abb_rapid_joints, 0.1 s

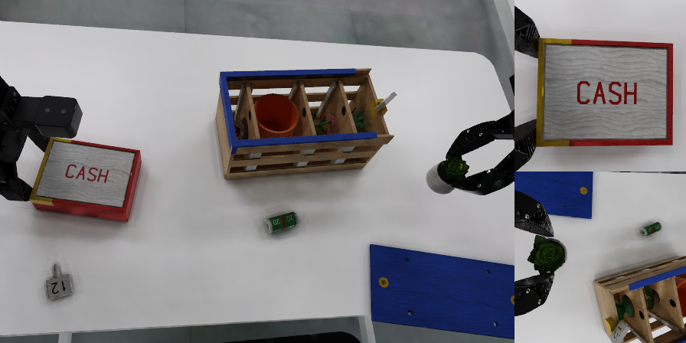R joints -59 -70 63 -114 -22 44 63, 431 -257 145, 5 40 -92, 99 -15 -1, 49. L joints -74 51 -98 -48 9 -15 -65, 505 416 9, -3 -17 -99, -98 18 0, 76. Camera 151 209 735, 43 -20 -88, -10 -98 17
T_ROB_R: MoveAbsJ [-58.8,-69.7,62.6,-113.6,-21.7,44.2,63.4], vmax, fine, tool0;
T_ROB_R: g_MoveTo 49.2;
T_ROB_L: MoveAbsJ [-74.4,50.8,-98.4,-48.5,9.4,-14.8,-64.9], vmax, fine, tool0;
T_ROB_L: g_MoveTo 75.7;

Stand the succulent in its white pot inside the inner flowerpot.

T_ROB_R: MoveAbsJ [-63.5,-64.2,60.2,-119.9,-24.3,58.7,62.2], vmax, fine, tool0;
T_ROB_R: g_MoveTo 30.4;
T_ROB_L: MoveAbsJ [-74.8,55.5,-98.7,-60.5,9.5,-6.2,-63.4], vmax, fine, tool0;
T_ROB_L: g_MoveTo 76.3;
